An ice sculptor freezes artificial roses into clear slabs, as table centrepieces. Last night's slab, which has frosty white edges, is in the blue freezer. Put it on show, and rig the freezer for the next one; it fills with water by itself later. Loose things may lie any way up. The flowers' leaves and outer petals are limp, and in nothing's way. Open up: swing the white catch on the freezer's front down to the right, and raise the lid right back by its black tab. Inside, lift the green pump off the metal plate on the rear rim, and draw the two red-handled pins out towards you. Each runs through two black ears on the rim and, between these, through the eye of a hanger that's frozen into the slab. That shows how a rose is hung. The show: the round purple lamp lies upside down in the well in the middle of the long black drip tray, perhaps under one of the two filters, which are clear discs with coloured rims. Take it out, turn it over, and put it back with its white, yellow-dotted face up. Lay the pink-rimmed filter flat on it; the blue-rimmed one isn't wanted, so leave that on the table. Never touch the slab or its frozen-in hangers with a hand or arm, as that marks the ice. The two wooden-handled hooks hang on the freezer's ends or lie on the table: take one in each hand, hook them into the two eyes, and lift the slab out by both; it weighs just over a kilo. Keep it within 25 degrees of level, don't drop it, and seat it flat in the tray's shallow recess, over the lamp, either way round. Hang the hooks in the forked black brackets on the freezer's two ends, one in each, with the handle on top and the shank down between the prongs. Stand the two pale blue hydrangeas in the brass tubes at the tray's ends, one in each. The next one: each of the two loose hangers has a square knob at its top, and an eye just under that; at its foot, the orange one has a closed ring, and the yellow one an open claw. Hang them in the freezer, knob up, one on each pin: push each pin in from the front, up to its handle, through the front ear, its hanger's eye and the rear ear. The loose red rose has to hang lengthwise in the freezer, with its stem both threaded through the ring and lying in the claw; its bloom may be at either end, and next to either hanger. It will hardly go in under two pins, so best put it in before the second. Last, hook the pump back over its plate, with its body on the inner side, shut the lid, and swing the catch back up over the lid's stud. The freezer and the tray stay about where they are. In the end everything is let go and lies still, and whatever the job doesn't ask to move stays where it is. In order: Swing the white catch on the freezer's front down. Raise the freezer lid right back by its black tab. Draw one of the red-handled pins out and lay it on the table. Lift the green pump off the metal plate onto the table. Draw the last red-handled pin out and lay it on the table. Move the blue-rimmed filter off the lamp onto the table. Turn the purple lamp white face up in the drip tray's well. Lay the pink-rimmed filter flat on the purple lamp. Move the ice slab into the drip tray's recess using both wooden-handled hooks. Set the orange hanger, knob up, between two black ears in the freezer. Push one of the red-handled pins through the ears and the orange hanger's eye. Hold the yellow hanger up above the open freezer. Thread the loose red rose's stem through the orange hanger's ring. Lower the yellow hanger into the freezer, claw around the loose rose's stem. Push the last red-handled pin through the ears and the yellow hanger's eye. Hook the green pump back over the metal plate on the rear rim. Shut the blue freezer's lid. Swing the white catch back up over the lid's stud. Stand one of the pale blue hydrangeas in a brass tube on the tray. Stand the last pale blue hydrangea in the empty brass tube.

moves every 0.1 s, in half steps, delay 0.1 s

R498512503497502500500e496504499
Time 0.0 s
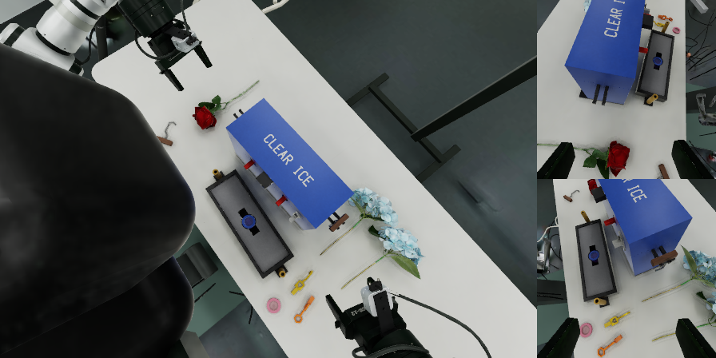C577 R546643221471576558594511532088e509614155 L454641350545574450437487424089e380614341

R486546512494506501500e484514498
R465588525490510500500e465526497
R440620536489512502500e446536496
R415632548493510500500e433542497
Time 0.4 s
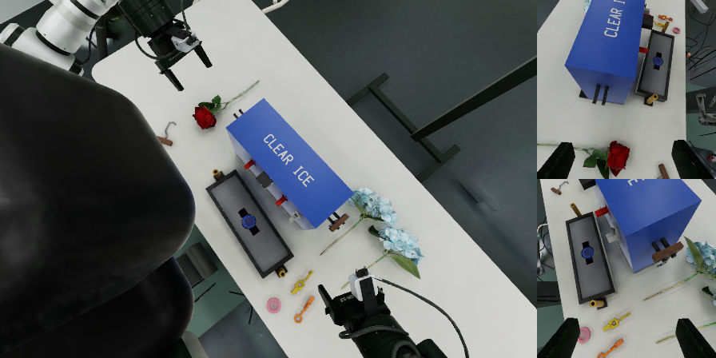C577 R541658226477580555596511525088e503618155 L454641350545574450437487424089e380614341

R390628559497510498500e419542497
R369606574505508496500e410538500
R356570589517508497500e404534501
R357530598527510497500e403526502
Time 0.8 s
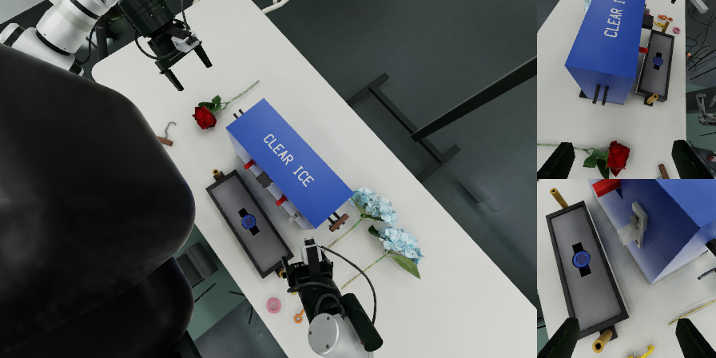C577 R521678239484580558598506519088e489625155 L454641350545574450437487424089e380614341

R370494597531510498500e409516504
R393470586530510499500e422510506
R421460567527510500500e438506508
R454470541517506500500e460502504
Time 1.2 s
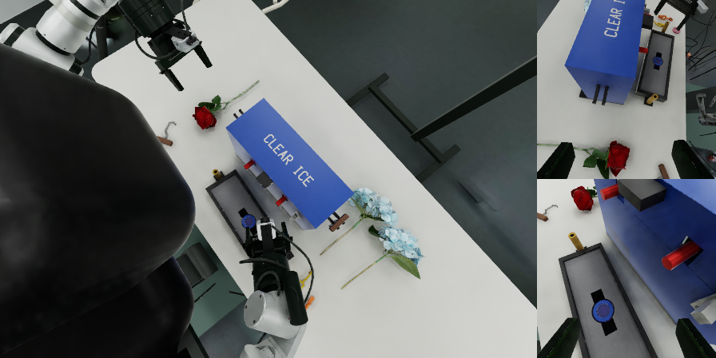C577 R497676259492565576599499511088e473628156 L454641350545574450437487424089e380614341

R480488515506502502500e483500503
R495496504
hold
hold
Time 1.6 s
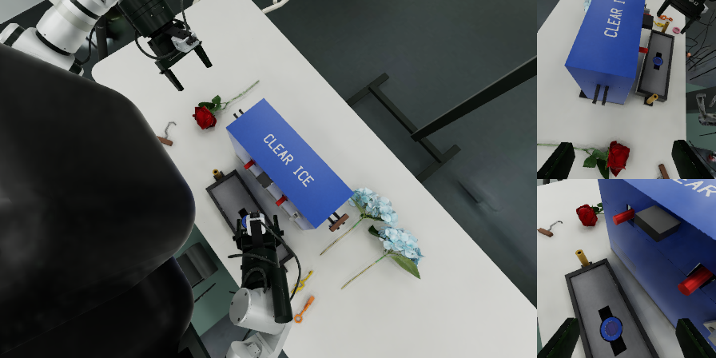C577 R494674261492563578599500511088e470629157 L454641350545574450437487424089e380614341

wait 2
R507506507
R514514515
R512510514
R511510515
R514514518
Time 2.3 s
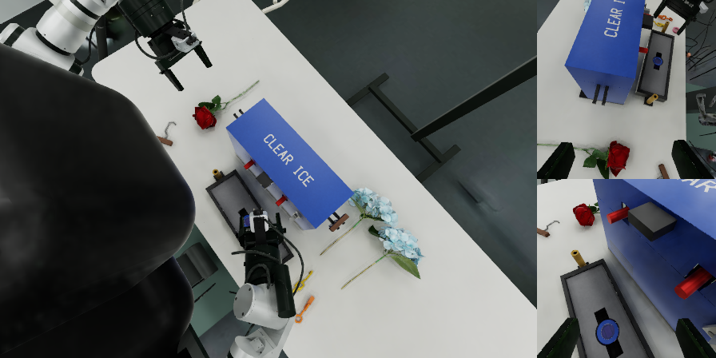C577 R496676263492563577599500510088e471630158 L454641350545574450437487424089e380614341

R512510514
R511510513e522504503
R515514513e525504506
R519514508
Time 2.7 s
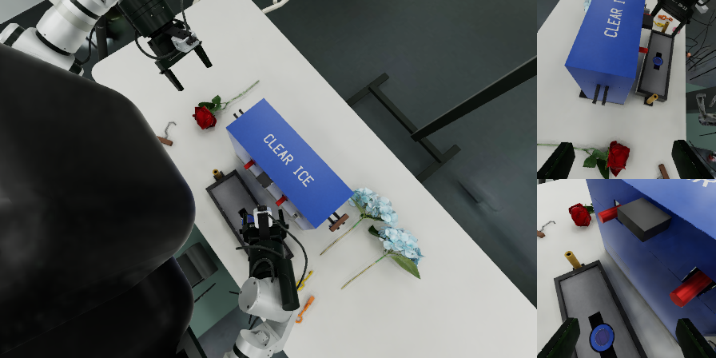C577 R499679265492563578599501510088e474632161 L454641350545574450437487424089e380614341

R521510505
R522500493
R523492485
R516492487e523484482
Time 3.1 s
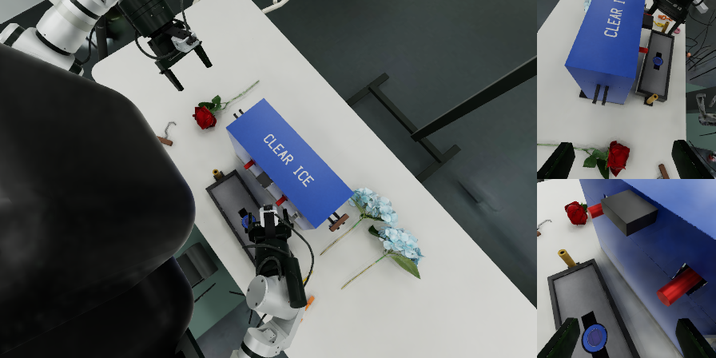C577 R502680265491562578599501511088e478631160 L454641350545574450437487424089e380614341

R517496483e525482479
R519496479
R519498484
R522504483
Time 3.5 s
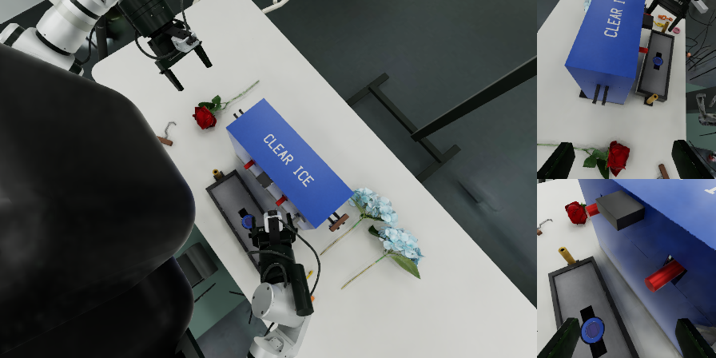C577 R505679262491562578599501511087e482629157 L454641350545574450437487424089e380614341

R524508480
R520508482
R516512484e527478482
R515518482e534476483
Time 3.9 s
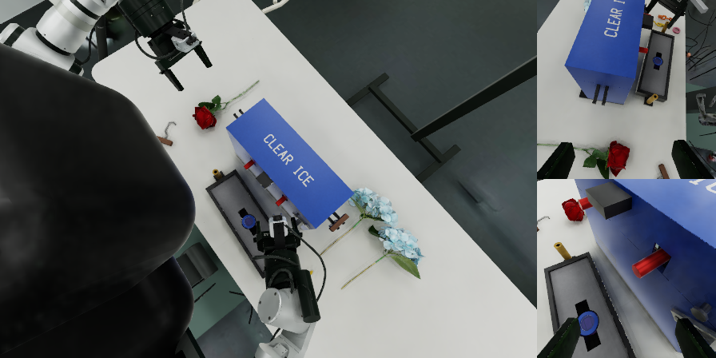C577 R508680259492562578599500510087e484626155 L454641350545574450437487424089e380614341

R512516484
R510514485
R510514485
R509506480e527472482
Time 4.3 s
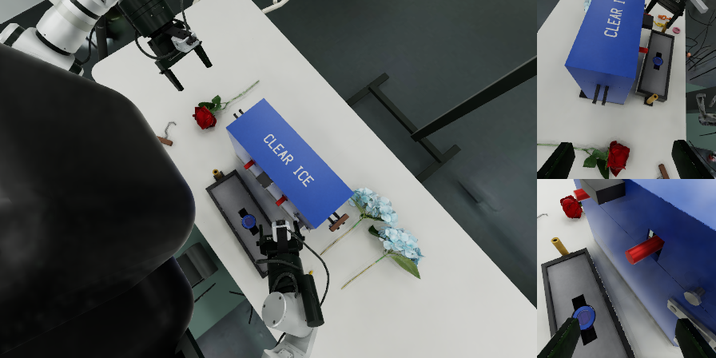C577 R510682256492562578599500511087e488623153 L454641350545574450437487424089e380614341

R505492476e530462475
R501492481
R495488487500500497460
R491480489501500498460
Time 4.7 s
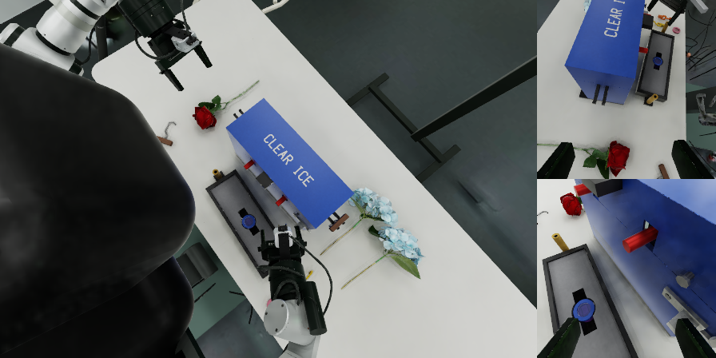C577 R510680253492562578599500510074e492618150 L454641350545574450437487424089e380614341

R494484491500500500461e515476486
R492486494498500499481e515478489
R485482497498498499493
R487486498
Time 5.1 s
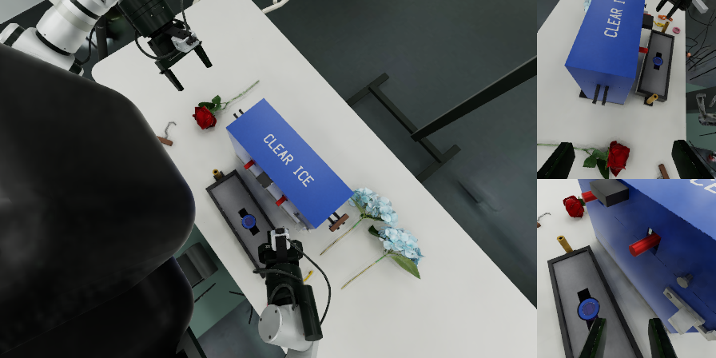C577 R507677252492562578599500510036e492615147 L454641350545574450437487424089e380614341

R489486495
R486482495
R490486497
R497496498
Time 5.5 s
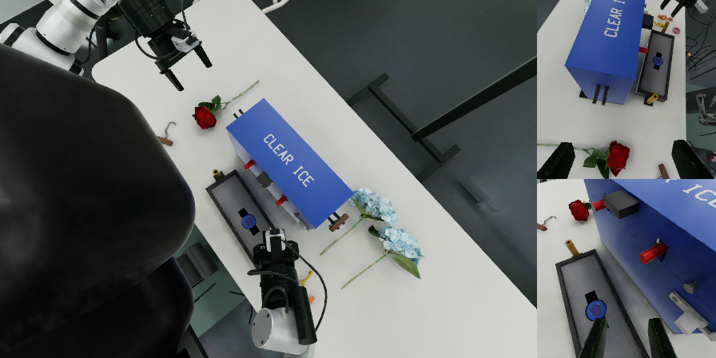C577 R505674252492562578599500510036e491614146 L454641350545574450437487424089e380614341

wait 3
L501500498e500500500
L505502496499498502500e504502501
L509504491497498505500e508504503
L514506488495498507500e512506504
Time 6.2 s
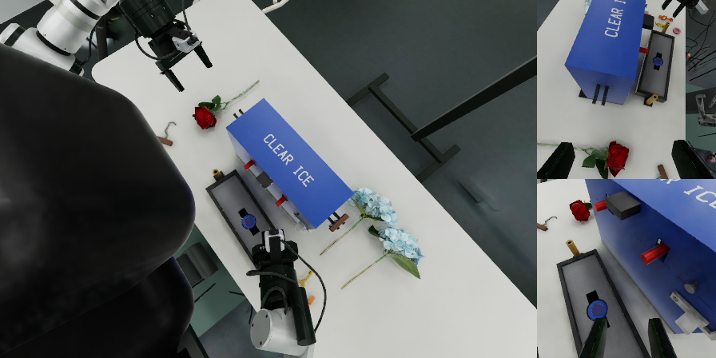C577 R505674252492562578599500510036e490614146 L455641349545574450438485423089e381614341

L519508484493496507500e515508503
L523510477493496507500e518510503
L527510475493494510500e522510503
L531510470491494513500e527510507
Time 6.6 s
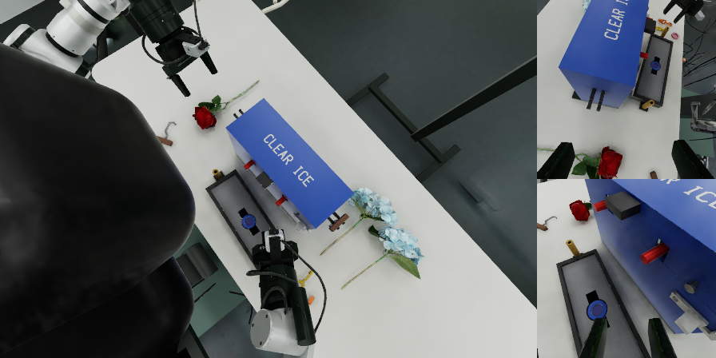C577 R505674252492562578599500510036e490614146 L459643346542574447443477421089e384616342

L536512467490494515500e531510508
L538512463491494516500e534512507
L539512459491494516500e537512507
L540510454492492519500e538512505
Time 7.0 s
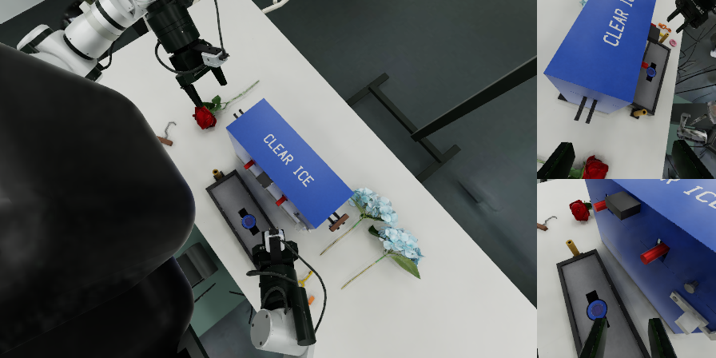C577 R505674252492562578599500510036e490614146 L466646339536575444451465421089e391618343

L542510451492492519500e543512506
L544510448493494520500e547510506
L542510444495492521500e550508506
L543506440497492522500e551506504
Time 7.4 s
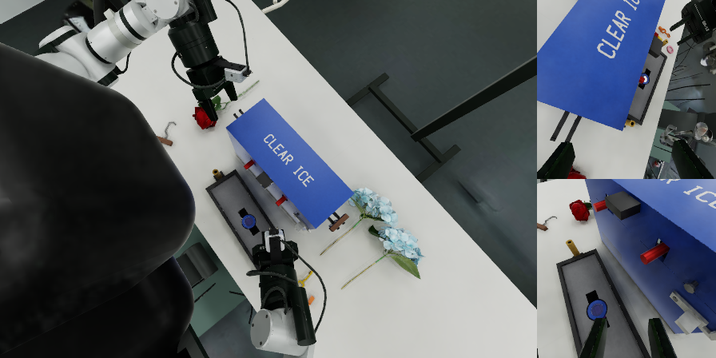C577 R505674252492562578599500510036e490614146 L473648330530576443462455420089e399620344

L541506438497490522500e554504504
L541506438499490522500e555502505
L538506436502490521500e557500503
L535504434504490522500e560496501
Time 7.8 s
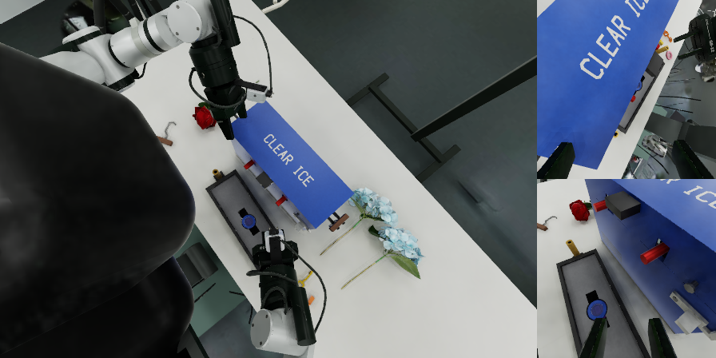C577 R505674252492562578599500510036e490614146 L482649316520580444480448417089e411620345

L532502434507490522500e560494501
L529502435509490521500e562492500
L526502435511488520500e563490498
L522504437512488518500e560486496
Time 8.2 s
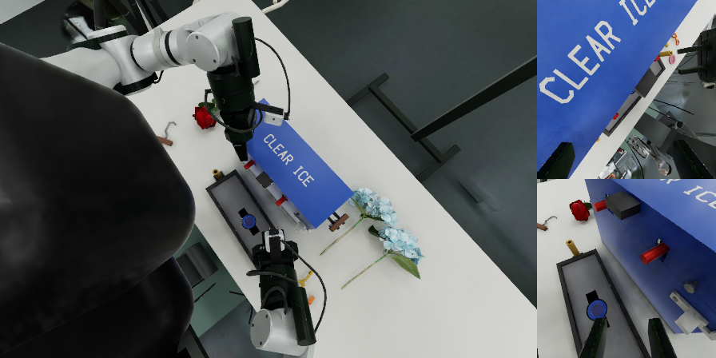C577 R505674252492562578599500510036e490614146 L488650303512586450497450413089e423619345

L517504441514488515500e560484496
L515506444517486514500e558482494
L514506446518484513500e559478493
L509506450519484511500e557476492
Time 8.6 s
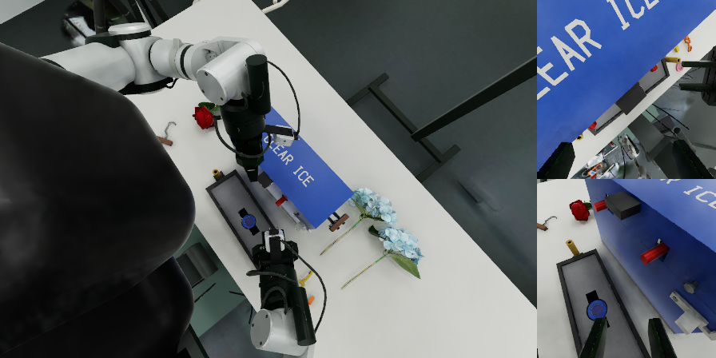C577 R505674252492562578599500510036e490614146 L492651292507592461514461409089e434615344

L505506455519484508500e554476489
L504508459520484507500e552474488
L504510463521484505500e551472487
L500510468520484502500e548470487
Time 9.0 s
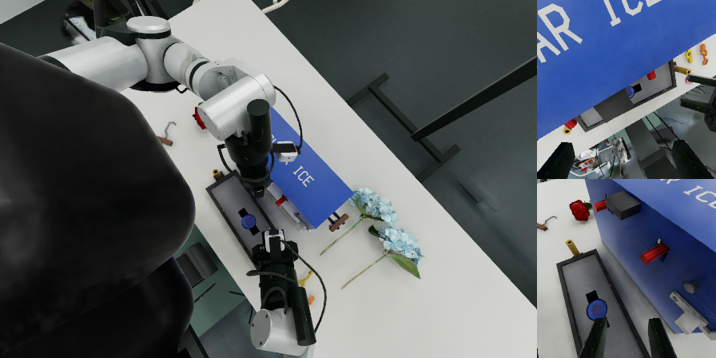C577 R505674252492562578599500510036e490614146 L493653284506597476529475408089e445610342

L498510474520482499500e544470487
L499510480521482498500e541470487
L499512484520484497500e540470484
L498512489519484494500e535470485
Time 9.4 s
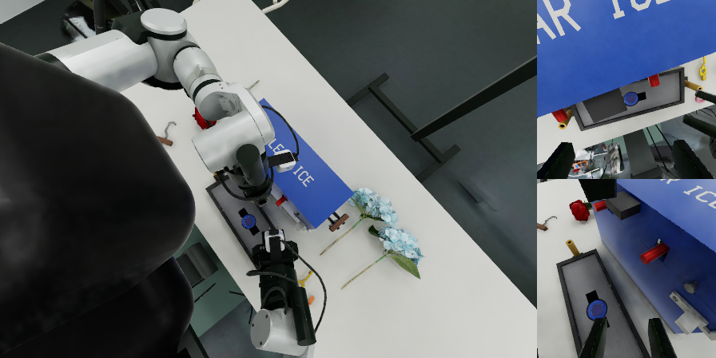C577 R505674252492562578599500510036e490614146 L493655280509599491543488411089e453604339

L499510492517484493500e533470484
L499510494517486493500e530470485
L498510499516486492500e528472485
L499508502514486490500e525472486
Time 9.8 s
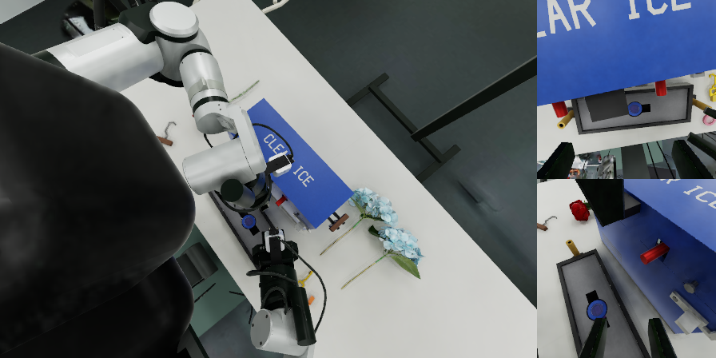C577 R505674252492562578599500510036e490614146 L493658279514599504554496416089e459599336

L499508504513488492500e522474486
L499506504511490491500e519476487
L501506506510490493500e518478488
L501504506510492493500e515480489
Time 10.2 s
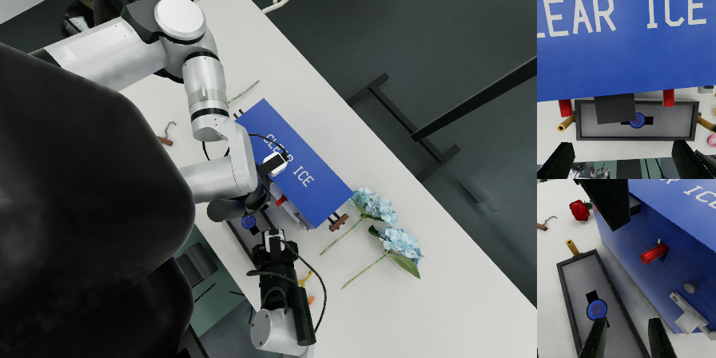C577 R505674252492562578599500510036e490614146 L493659280519597513561499421089e463594334

L503504507509492491500e511484491
L500504507506494495500e509486494
L499502504503496495500e506488495
L500500503503496495500e505492496
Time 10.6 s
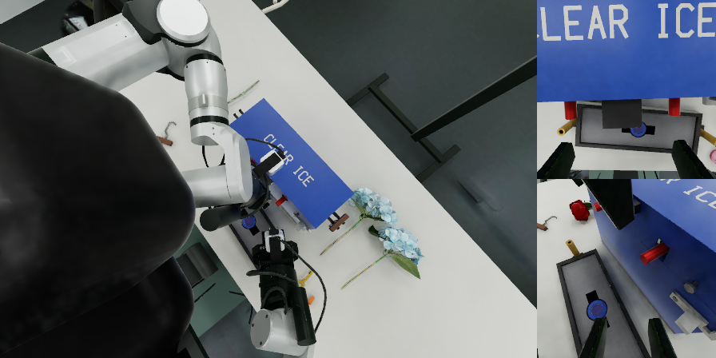C577 R505674252492562578599500510036e490614146 L493660282523595519566499425089e465591332

Le504496498
Le501498498
hold
hold
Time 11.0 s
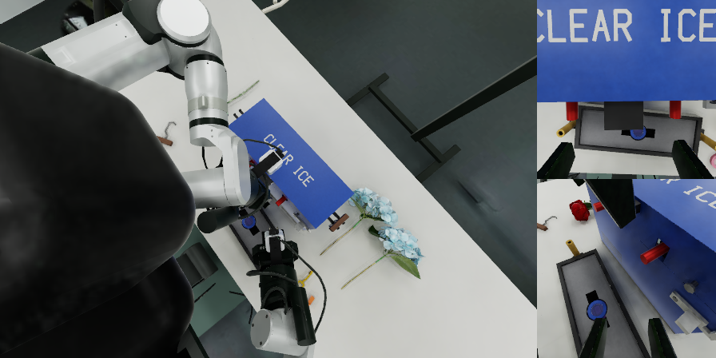C577 R505674252492562578599500510036e490614146 L493660282524595520566499425089e466590332

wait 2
L507508505500500500472
L512516511500500500472
L514520515500500500483
L513520516e499490504
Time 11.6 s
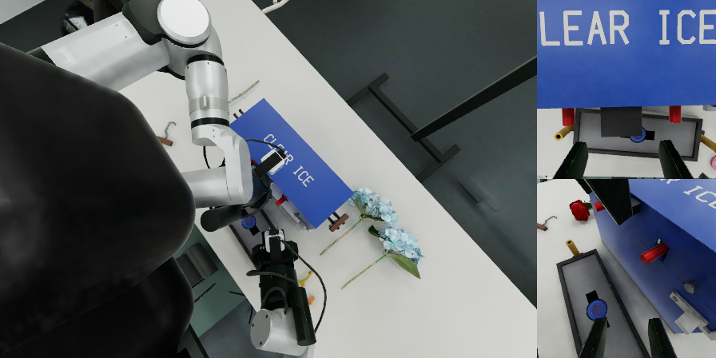C577 R505674252492562578599500510036e490614146 L494662283524595520566499425063e466590332

L514518515e502488501
L514516518
L512516514
L510516514
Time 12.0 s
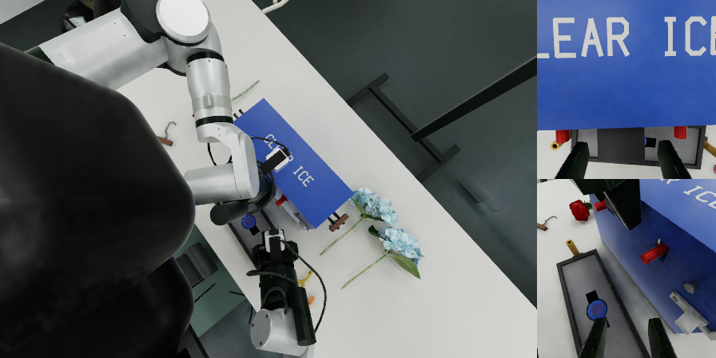C577 R505674252492562578599500510036e490614146 L497665285524595520566499425062e465590333

L506510509502498501473
L503504507502498501473
L500502503500500500483
L502500501500500500495
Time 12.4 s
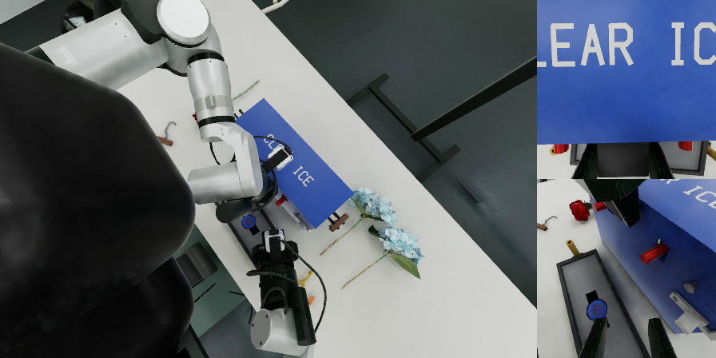C577 R505674252492562578599500510036e490614146 L498666286524595521566499425040e465590333

L502500501500500500495
L502500501500500500495
L505490503500500500505
L507478507
L507478507
L509478509502500497500
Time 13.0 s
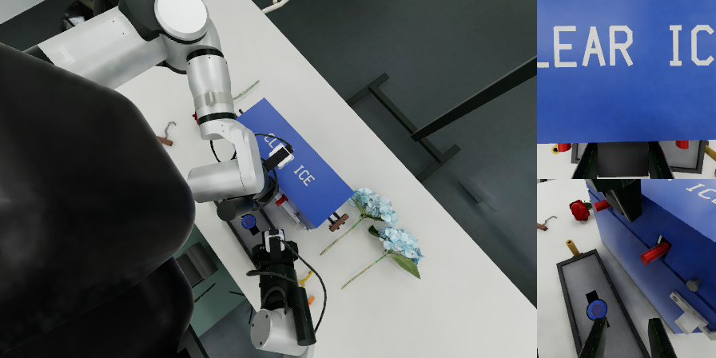C577 R505674252492562578599500510036e490614146 L499664287524595520566499425040e465588334

L510474510
L509478509
L510478510504500498500
L512474511
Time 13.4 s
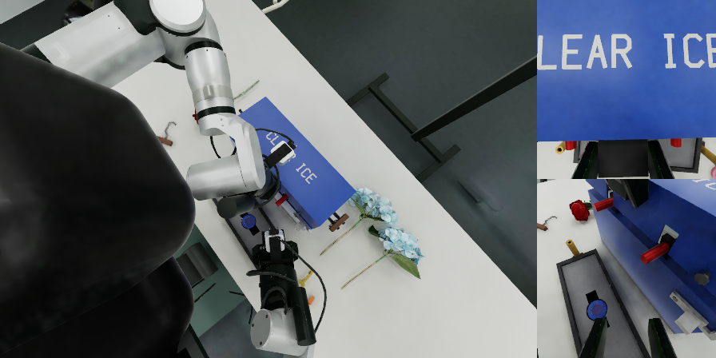C577 R505674252492562578599500510036e490614146 L500661288525595521566499425040e465586334

L510478510502500497500
L510480510
L514476512502500497500
L512480511e502474501
